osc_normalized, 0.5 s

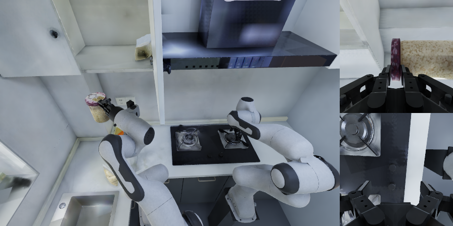R 321 -303 294, -2 -1 -100, -100 -4 2, 85. L 233 503 697, 67 74 -1, -2 1 -100, 17. Camera -384 201 1193, 73 -4 -68, -5 -100 0

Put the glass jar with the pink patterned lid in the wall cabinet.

[0.000, 0.000, 0.000, 0.000, 0.000, 0.000, -1.00, -0.161, -0.036, 0.628, -0.003, -0.006, -0.534, 1.00]
